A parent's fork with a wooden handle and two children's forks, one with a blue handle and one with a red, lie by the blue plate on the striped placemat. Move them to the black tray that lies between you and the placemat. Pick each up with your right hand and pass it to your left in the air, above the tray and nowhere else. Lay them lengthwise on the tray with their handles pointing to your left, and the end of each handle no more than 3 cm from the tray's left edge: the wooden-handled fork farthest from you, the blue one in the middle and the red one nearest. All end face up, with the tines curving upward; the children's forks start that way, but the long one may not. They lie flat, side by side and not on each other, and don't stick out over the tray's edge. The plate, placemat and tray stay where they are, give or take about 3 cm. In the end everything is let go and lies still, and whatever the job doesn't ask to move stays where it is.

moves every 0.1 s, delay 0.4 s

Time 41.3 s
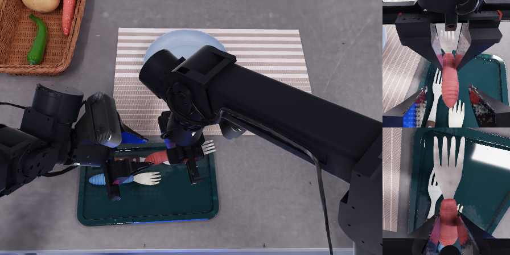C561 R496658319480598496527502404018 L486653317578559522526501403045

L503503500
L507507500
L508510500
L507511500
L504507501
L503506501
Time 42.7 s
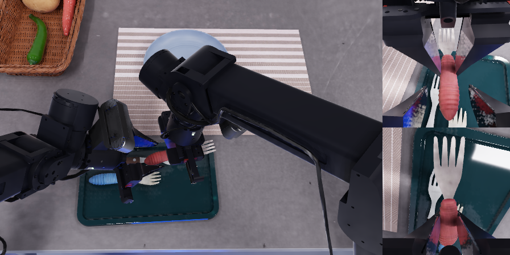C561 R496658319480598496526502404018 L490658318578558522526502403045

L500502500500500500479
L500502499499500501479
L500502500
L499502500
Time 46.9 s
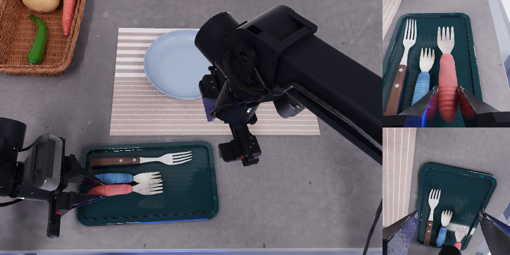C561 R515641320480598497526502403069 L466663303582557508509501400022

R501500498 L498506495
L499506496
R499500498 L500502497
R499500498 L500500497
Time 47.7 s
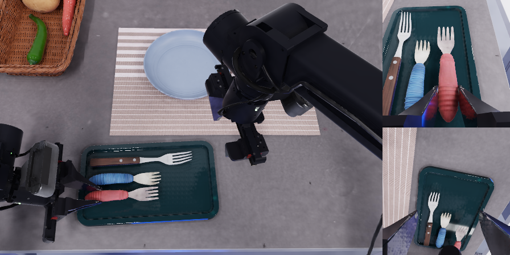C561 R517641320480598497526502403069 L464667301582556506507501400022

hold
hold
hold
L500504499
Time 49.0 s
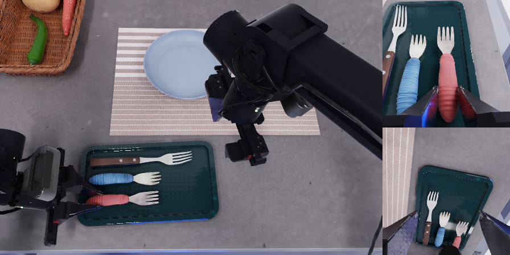C561 R517641319480598496526502403069 L464670300583556505507499400022

L500505501500501500514
L500503501500501500511
L499502501500500500509
hold
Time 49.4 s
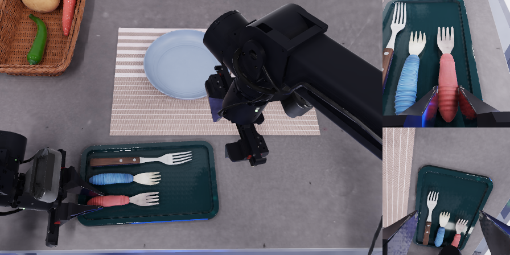C561 R517641319480598496526502403069 L464672300583556505507500400022

hold
hold
hold
L496494500
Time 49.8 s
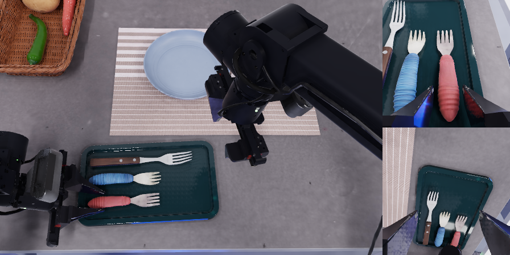C561 R517641319480598496526502403069 L464673301583555505506499400032

L493488499
L489476499
L487468498
L486459497499501500538
L486453495499501500538
L490460494499501500525
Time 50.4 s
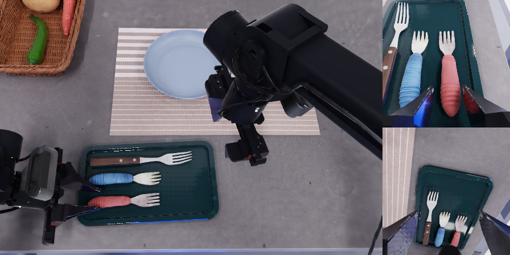C561 R517641319480598496526502403069 L462670301583555506507500400032

L493470494498501500506
L497486495
L499494496
L500499497
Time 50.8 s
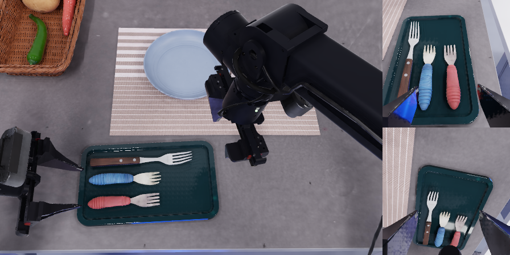C561 R517641319480598496526502403069 L456653302583555507507502400070

hold
hold
hold
hold
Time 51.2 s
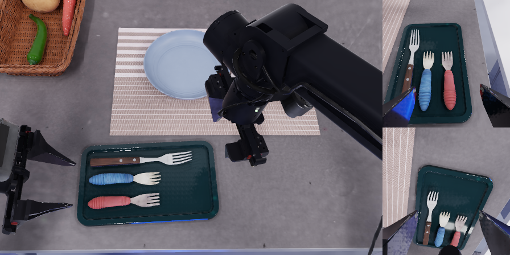C561 R517641319480598496526502403069 L455649301583555505506500400070

hold
hold
hold
hold
hold
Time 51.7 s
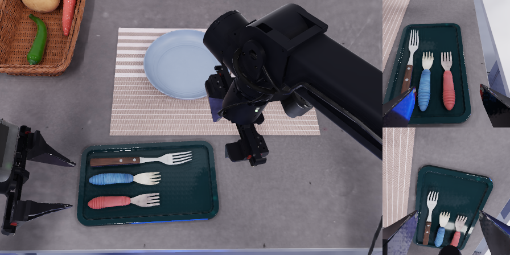C561 R517641319480598496526502403069 L456649301583555505506500400070

hold
hold
hold
hold
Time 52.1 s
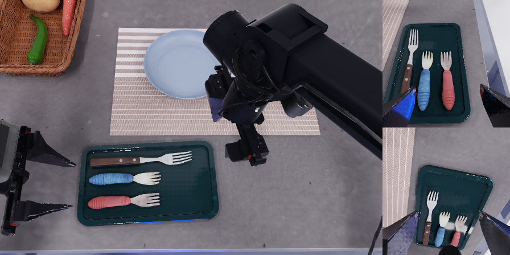C561 R517641319480598496526502403069 L455649300583555505506500400070

done
